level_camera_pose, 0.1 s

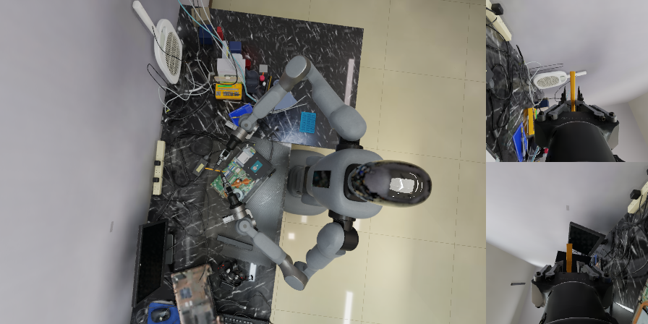R -142 1149 50, -57 -7 -82, -17 98 3, 30. L -110 1155 29, -41 -9 91, 17 -98 -2, 9. Camera 1419, 0 100 7, 100 0 0
R464787262443493418483598503030 L472789257459491591517402498009

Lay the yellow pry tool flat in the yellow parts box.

R464787262443493418482598503030 L472789257459491591517402498003
